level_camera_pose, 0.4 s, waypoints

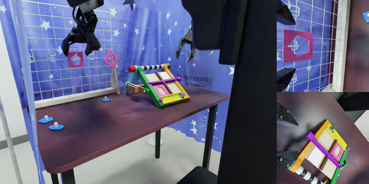R 261 66 956, -34 91 -26, -94 -30 17, 60. L -316 37 814, -48 71 51, -73 -1 -68, 98. Camera 281, 0 27 96, 100 1 0
R565516489466591474406470517060 L421509454452571551427499432098

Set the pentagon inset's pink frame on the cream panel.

R565516489466591474406470517061 L421509454452571551427500432058
